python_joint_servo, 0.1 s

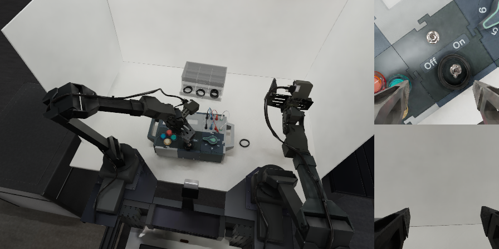R joints 1 -55 67 1 -12 1, 293 -285 373, 100 4 -3, 4 -100 -6, 67. L joints -61 -18 51 9 41 -31, 152 67 160, 22 -19 -96, -59 -81 3, 61. Camera -340 -30 976, 55 9 -83, 16 -99 0
right.servo_j([0.023, -0.953, 1.176, 0.024, -0.207, 0.024])
right.gripper.move(0.067)
left.servo_j([-1.059, -0.312, 0.893, 0.150, 0.714, -0.541])
left.gripper.move(0.061)

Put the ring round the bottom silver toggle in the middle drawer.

left.servo_j([-1.095, -0.235, 0.881, 0.170, 0.699, -0.584])
